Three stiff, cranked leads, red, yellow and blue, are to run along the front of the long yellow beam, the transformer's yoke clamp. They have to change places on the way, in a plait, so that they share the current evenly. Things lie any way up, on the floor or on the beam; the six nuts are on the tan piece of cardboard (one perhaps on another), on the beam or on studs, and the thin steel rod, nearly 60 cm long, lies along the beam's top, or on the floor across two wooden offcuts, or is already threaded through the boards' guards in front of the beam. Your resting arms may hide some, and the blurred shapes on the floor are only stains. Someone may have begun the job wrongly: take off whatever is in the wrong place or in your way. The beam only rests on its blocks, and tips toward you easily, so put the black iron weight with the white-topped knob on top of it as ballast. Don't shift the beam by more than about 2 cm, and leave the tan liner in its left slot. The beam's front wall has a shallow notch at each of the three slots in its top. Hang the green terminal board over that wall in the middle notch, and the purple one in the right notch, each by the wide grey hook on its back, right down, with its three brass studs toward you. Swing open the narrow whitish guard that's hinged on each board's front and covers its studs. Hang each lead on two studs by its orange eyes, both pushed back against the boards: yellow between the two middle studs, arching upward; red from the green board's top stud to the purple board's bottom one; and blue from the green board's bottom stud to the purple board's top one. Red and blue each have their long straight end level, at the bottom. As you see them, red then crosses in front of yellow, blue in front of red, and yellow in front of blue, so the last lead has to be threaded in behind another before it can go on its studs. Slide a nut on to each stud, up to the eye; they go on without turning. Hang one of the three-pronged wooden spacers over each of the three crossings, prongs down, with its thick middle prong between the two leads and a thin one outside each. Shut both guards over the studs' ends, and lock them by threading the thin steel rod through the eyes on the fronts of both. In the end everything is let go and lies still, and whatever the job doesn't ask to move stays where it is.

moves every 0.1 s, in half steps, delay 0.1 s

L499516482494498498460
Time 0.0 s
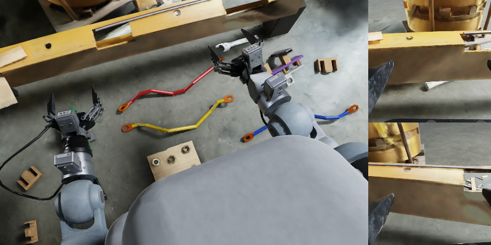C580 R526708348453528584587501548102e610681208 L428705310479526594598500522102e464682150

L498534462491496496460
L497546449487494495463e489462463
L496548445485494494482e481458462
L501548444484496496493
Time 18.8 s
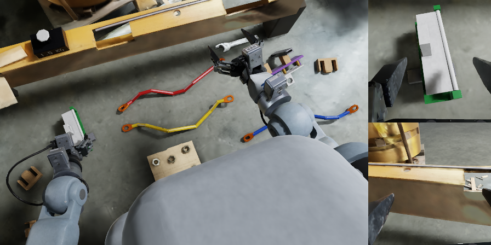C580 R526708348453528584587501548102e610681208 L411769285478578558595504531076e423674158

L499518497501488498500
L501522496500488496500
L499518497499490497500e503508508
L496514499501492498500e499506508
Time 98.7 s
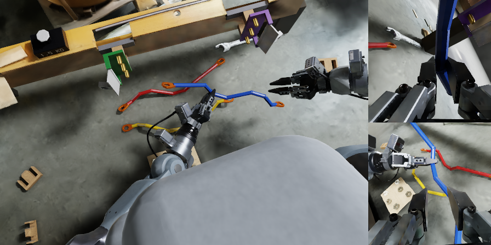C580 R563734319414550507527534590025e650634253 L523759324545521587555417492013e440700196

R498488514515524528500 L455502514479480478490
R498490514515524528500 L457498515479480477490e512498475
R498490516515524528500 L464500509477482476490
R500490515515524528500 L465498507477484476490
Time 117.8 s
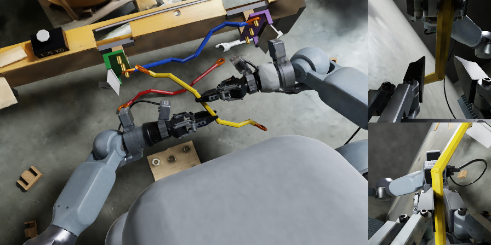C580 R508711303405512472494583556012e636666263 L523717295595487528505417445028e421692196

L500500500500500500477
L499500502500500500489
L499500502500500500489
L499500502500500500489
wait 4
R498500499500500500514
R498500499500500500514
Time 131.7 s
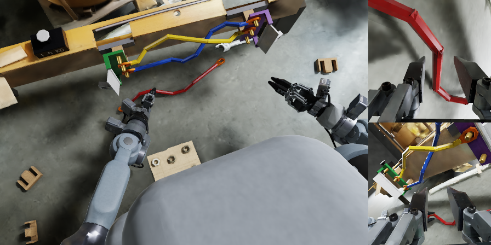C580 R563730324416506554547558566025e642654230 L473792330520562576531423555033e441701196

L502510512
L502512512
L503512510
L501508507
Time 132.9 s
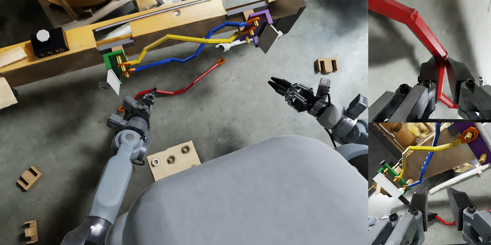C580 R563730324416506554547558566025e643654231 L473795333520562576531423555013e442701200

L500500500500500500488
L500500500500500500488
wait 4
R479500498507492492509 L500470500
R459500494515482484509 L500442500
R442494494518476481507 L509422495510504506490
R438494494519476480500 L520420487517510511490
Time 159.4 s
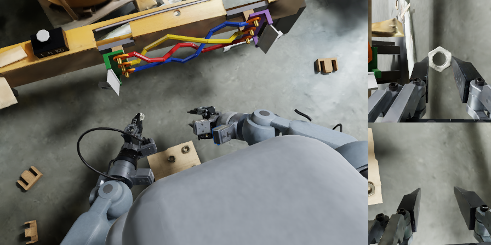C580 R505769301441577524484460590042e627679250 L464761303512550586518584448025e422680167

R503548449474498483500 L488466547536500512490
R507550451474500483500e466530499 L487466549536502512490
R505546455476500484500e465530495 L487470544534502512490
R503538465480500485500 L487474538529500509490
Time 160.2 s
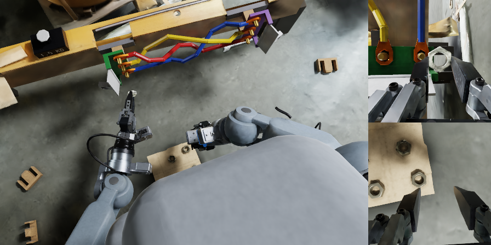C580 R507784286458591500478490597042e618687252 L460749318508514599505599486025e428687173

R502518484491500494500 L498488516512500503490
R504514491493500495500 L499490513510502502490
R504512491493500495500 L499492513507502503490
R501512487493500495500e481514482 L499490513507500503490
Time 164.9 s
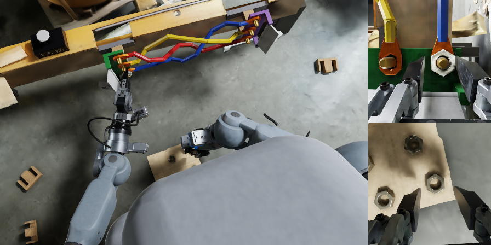C580 R505795280463593494482500598042e607694244 L456745334509499600501600501035e431694186

R492524493 L497502464500500500500
R497518497 L500502457
R498512499 L500500474
R497504501e485504479 L497498480
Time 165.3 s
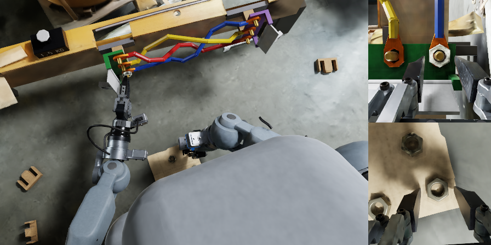C580 R503800279464593493483501599042e603697241 L456745328509499600500600501035e430693182

Re484504474 L497496481
R497500497 L496500479
L497500481
L496500483
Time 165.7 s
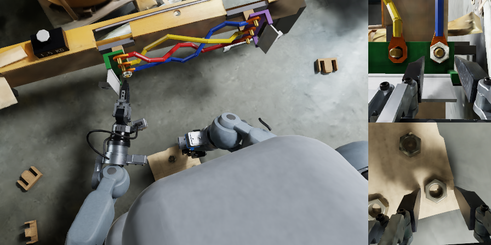C580 R503800280464593493483500599042e600697238 L456745325509499600501600501035e430691180

Re490502481 L498500484
Re487502478 L498500484
L496500488
L496500494
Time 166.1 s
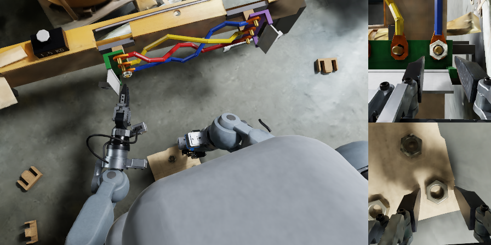C580 R502800279463593493483500599042e599698236 L456745322509499600501600501035e429690178

hold
hold
hold
hold
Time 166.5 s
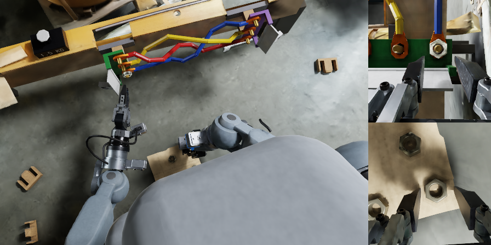C580 R503800280463593493483500599042e599698236 L455745321509499600501600501035e429690178

hold
R501500498500500500460
R501500498500500500460
R500500500500500500469
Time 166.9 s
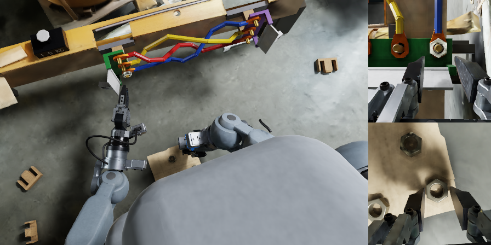C580 R503800279464593493483500599029e599698235 L455745321509499600501600501035e429690178

R499498502502500501476
R499498502502500501476
R499500502500500500476
hold
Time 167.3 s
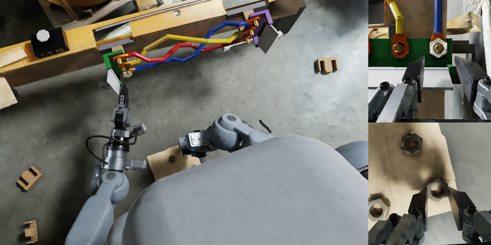C580 R503800279463593494483500599025e599697235 L455745321509499600501600501035e429690178

hold
hold
hold
R501470498 L510512487487504499507
R501440498 L518524473475506497507
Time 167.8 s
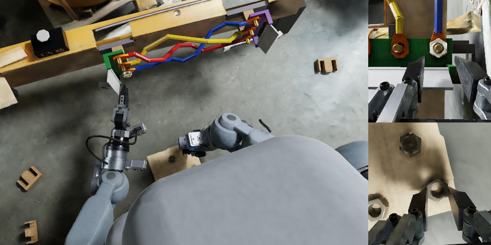C580 R503799279464593493483500599025e600697235 L455746321509501600501600499036e428689177

R509432521512498503490 L528530462468506494505
R521440539523498507490e532478463 L536532458466506493500
R534452548529498507490e534472449 L536530458464506494500
R538460550531498508490 L534530458464506494500
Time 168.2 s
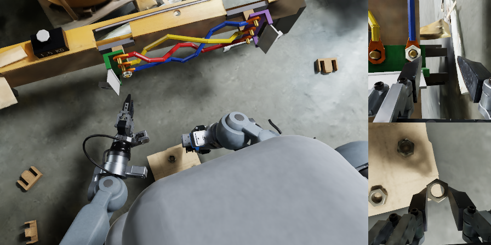C580 R506788284461592502482490598025e605694232 L459753314513523596503597476041e423684172

R526478532520498504490 L525512476481504494500
R528478533520500504490 L525514476481504494500
R529470546527498507490e529472471 L528532464470506494500
R529480531518498503490e520478476 L521518474480506496500
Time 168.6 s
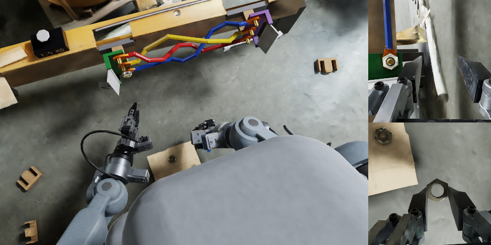C580 R511782293457588518482472594025e611689226 L463759307516541590506590457041e420680170

R529480531517500505490 L520516476480504496500
R533470548527498507490 L525530465469506496500
R530480533520500504490 L522516477480504496500
R527480530520498504490 L522514479480504496500
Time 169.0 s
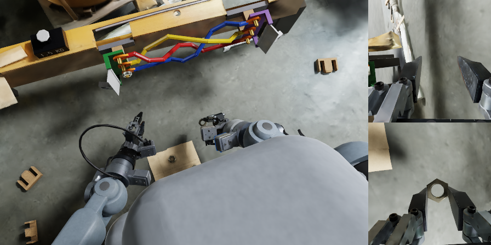C580 R517777301454583531482457588025e616684222 L467764301520556581507581442041e417678170

R530470544527498507490 L525530465470504494500
R528480533518500503490 L519516480480504496500
R527482530518498503490 L519516480480504496500
R531470545527496507490 L525530465470506494500
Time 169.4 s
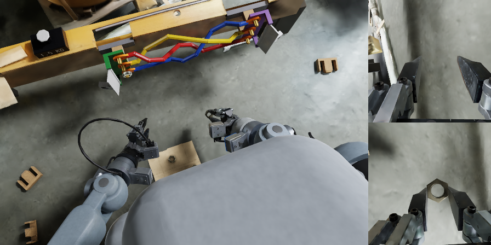C580 R521773308450576543484444581025e621679220 L471768296524568570508570429041e415677171

R532484532520500504490 L520516478480504496500
R531486530518500503490 L516516481480504496500
R530474542526498506490 L525530465469506496500
R530484533519498501490 L519518480480504496500
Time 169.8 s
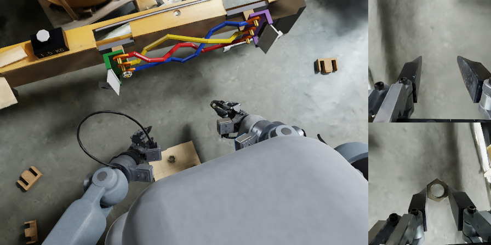C580 R526767316446565554486430570025e624676219 L474773289528579555507555417041e415679174

R530486532519498501490 L521516480480504496500
R532472543527498507490 L525530465469506496500
R532484532520500504490 L516520481480504496500
R531488530518500503490 L515522480480502496500
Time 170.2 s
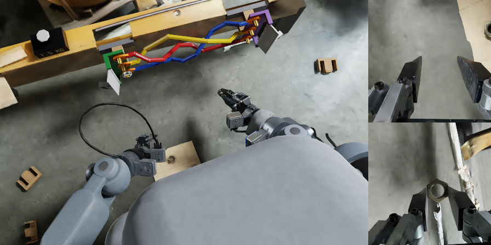C580 R532762324444553563488419557025e626674219 L478778284531586540506540409041e415682179

R532474543526498506490 L521532463469504496500
R530484533518498503490 L517522479479504498500
R531484536520498504490 L515522480480504496500
R531472545528498505490 L519532463470504494500
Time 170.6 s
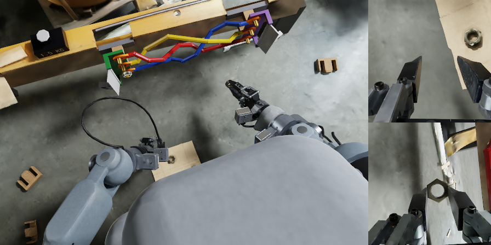C580 R537758330441542569490411545025e627673221 L482782278534591525505525403041e417685184

R531484536519500501490 L516524476479504498500
R527484535518500503490 L513524477477504497500
R531472547527498507490 L521532463469506496500
R528484537520498504490 L513524479479504498500
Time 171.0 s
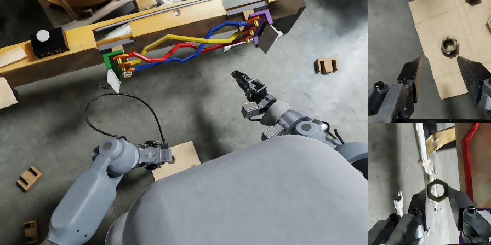C580 R542753338439527575494405529025e627675223 L485787272538592507503506400041e418688190

R528488533516500502490 L502510494494500500500
R523480533520498504490 L498504499
R526482536520498504490
R519492523510500502490
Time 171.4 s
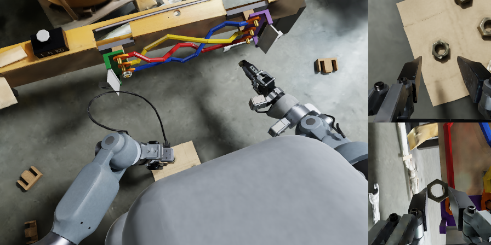C580 R547749344438514577497401516025e626677227 L487789270538592501502500400041e420690193

R514494519508500501490
R512488518512500503490
R512490518510500502490
R510494513508498501490
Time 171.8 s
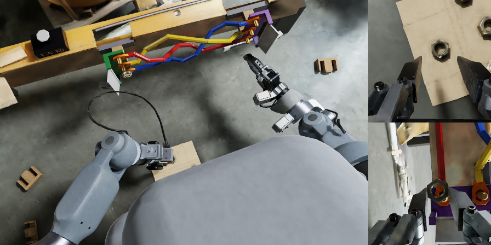C580 R550747348438507578498400508025e625679229 L486789270538592501502500400041e420690193

R506494511508498501490
R508494512506500500490
R504494510506500502490
R504494510506498502490
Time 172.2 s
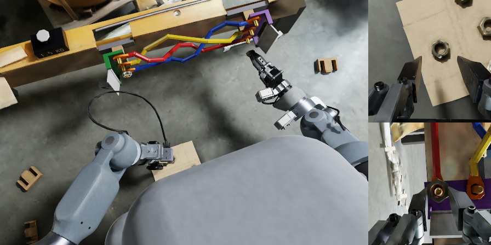C580 R552745351438503578499400503025e624680231 L487789270538592501502500400041e420690193

R504498506
hold
hold
hold
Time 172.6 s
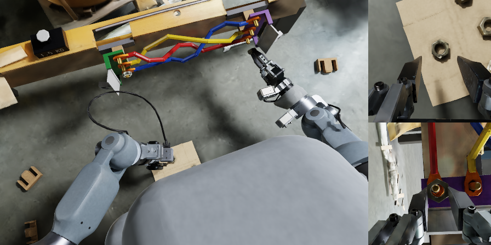C580 R553744352437501578500400501025e623681233 L487789270538592501502500400041e420690193

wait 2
R494502510502500501490
R488504523504502501490
R487502527
R491502522
R494502521
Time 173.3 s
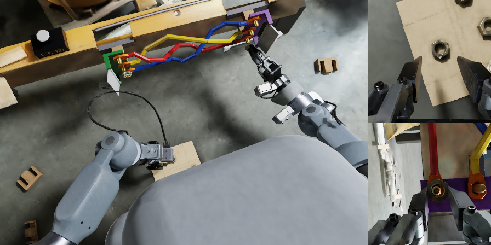C580 R551745356437499578500400499025e621683235 L487789270538592501502500400041e420690193

R494502519
R494500515
R495502513
R495502513
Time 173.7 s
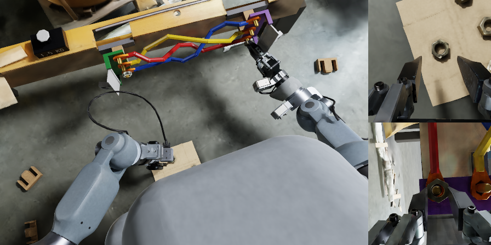C580 R550745359437499578500400499025e621685237 L487789270538592501502500400041e420690193

R497502514
R497500512
R497502507
R498502506
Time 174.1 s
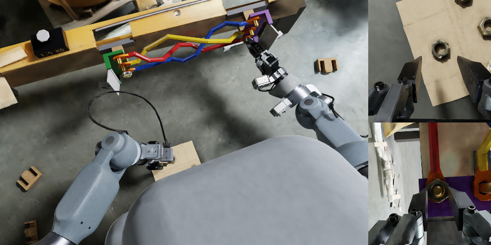C580 R550745361437499578500400499025e620685239 L486789270538592501502500400041e420690193

R498502506
R499500504
R499500504
R499500504
R499500504
R499500504
R499500504
R499500504
R499500504
R499500504
R499500504
R499500504500500500514 L506514496499498502500
R499500504500500500512 L509530493499494502500
R499500504500500500511 L515540491
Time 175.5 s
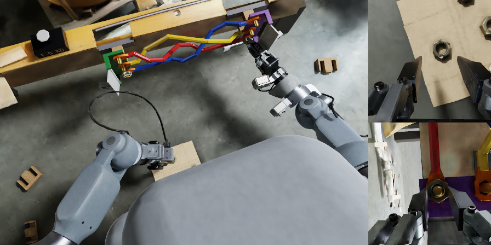C580 R550745361437499578501400499029e620685239 L487791270538593502503501400041e421691193

R499504504 L514544493
R510502487 L512536496
R518502473 L508526497
R523500470 L504518500
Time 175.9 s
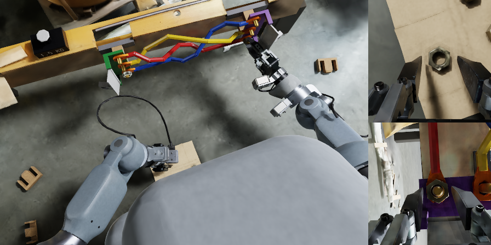C580 R550745360437499578501400499036e620685238 L490798269538593502505500400041e425693193

R520498478 L502508501
R517496483
R516496487
R515496491
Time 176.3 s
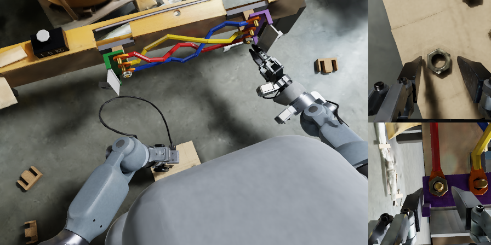C580 R553746355437499578500400500036e622683235 L491800269538593502505500400041e426694194

R514496493
R513496490
R515496491
R510496496
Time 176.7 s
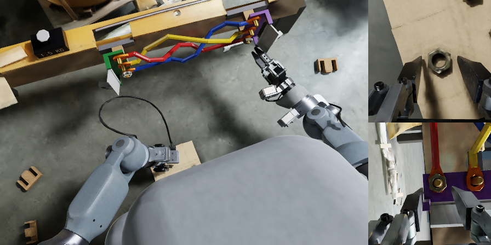C580 R555746353437499578500400500036e623682234 L490800269538593502505500400041e425694194

R506496500
R504496501
R504496501
R504496501
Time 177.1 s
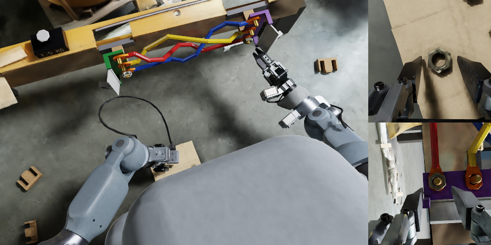C580 R556745352437499578500400499036e624681234 L490800269538593502505500400041e425694194

hold
hold
hold
L502500501500500500460
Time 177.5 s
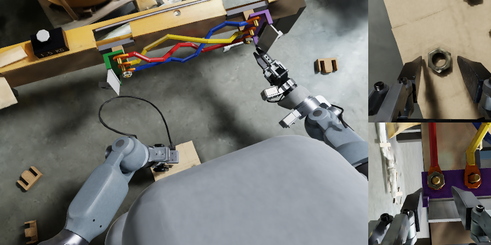C580 R556745352437499578500400499036e624681234 L490800269537593502505500400041e425694194

L502500501500500500460
L502500501500500500470
L501500498498500499476
L501500498498500499476
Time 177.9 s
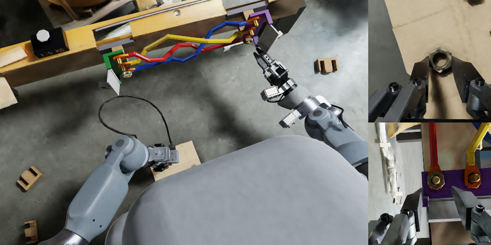C580 R556745352437499578500400499036e624681233 L490800269538593502505500400025e425694194

L500500500500500500476
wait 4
R489512480491498494506 L500472500
R479522461483494489506 L500442500
R470526445478490485505 L493428517512500503490
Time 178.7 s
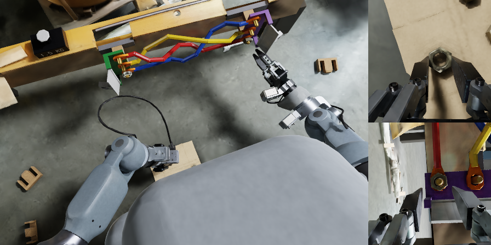C580 R555747350437504577498400503039e625679232 L490797269537593501505499400025e424693193

R469524442476490484500 L487430532525498503490
R466524439476490484500 L481438537533496505490
R464526438476490486500 L477444540535496505490
R466526439476490486500 L477448540535496505490
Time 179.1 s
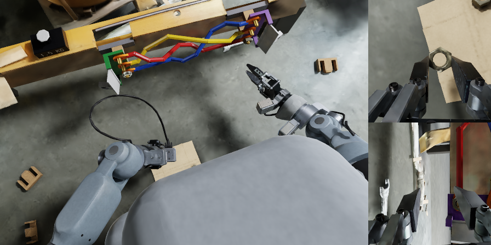C580 R550753339434524571485403520042e631672229 L487784276534592519506517402025e419688186

R466526439476490484500 L476450542536496506490
R463526436476490484500 L477450540536496506490
R462526435474490485500 L478450539535496505490
R463526436474490485500 L475450540535496505490
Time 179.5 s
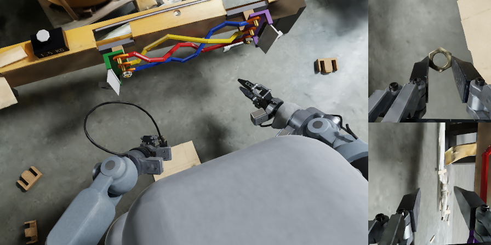C580 R544759328434544561472410535042e635666228 L481774285529585543508543410025e416682178

R464524438476490486500 L475450540536496506490
R463526436476490486500 L476452538536496506490
R463528436476490484500 L476454538535496505490
R464526438476490484500 L474454539534496507490
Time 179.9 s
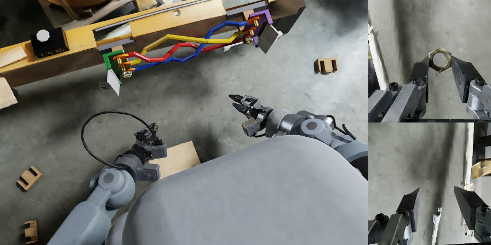C580 R538765315437562547460422548042e637664229 L476763295524572566508566425025e415678172

R463524442476490486500 L472454538534496507490
R463524442476490486500 L472456538535494505490
R464524440476490486500 L470458537535494505490
R462524439476490486500 L472460538534496507490
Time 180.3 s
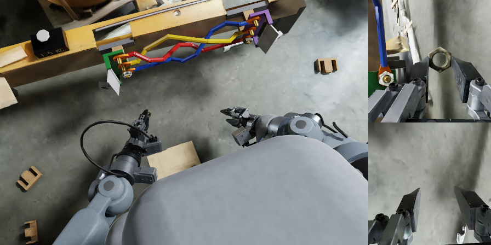C580 R533771303443576531448437558042e636667232 L471752304519553583508583445025e416677169

R461524441476490486500 L471460540534496507490
R461524441476490486500 L471458540534494507490
R463526442476490486500 L471460540536494508490
R463526442476490486500 L470458542536494508490
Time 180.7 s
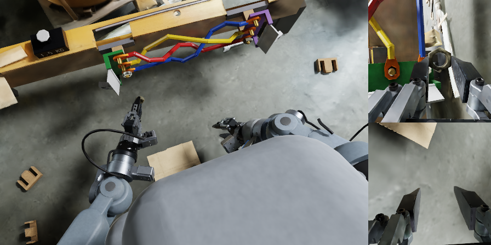C580 R527777291451586513438455564042e631673235 L466742312514530594505595469025e419679169

R465528443476490484500 L468460543534494507490
R465528443476490484500 L469458544534496507490
R463528442476490484500 L469458544536496508490
R468526446477492487500 L478478528520496504490
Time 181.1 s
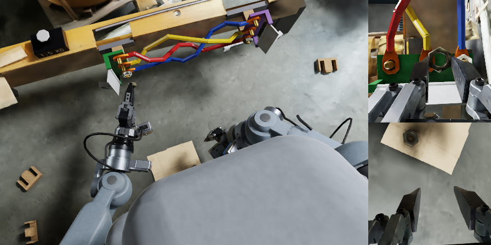C580 R521782280461592494429474566042e623683239 L461732321510505599501600495025e423684172

R473522455481492488500 L487500510
R480520464485494490500 L497504501
R487512480491496494500
R490510481491498494500
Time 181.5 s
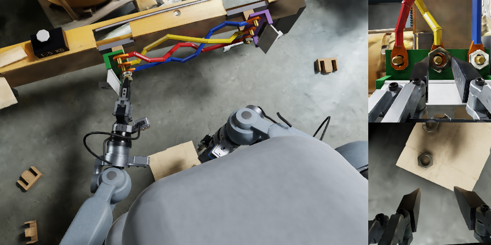C580 R516786272469593482425487565042e614690242 L459730323509500600500600500025e425686174

R491510479491496494500
R487510478491496496500e485512522
R492510482493496495500e489508522
R497510486496496494500
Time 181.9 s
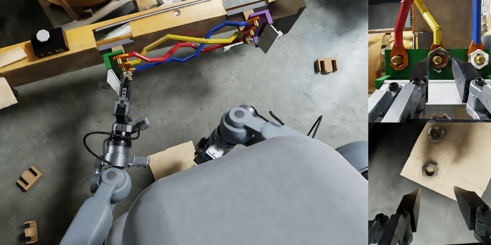C580 R515788268472593476424494564042e611692244 L459730323509500600500600500025e425686174

R493508484495498496500
R493508484493498497500
R493508484493496495500
R495504491e496502520
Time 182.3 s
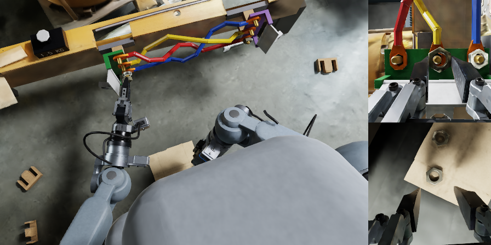C580 R514789266475593472423498563042e609693246 L459731323509500600500600500025e425686174

R496502494e502498516
R503502499
hold
hold
